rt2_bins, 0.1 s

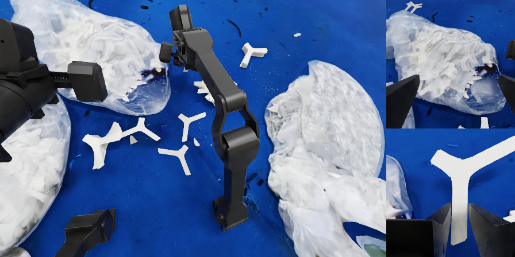R 546 -81 72, 45 -13 -88, -25 -97 1, 17. L 356 199 298, 78 0 -62, 0 -100 -1, 86. Camera 163 2 605, 22 -17 -96, -4 -99 16

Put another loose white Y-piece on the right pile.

0 120 121 129 127 127 126 255 128 128 128 128 128 128 0
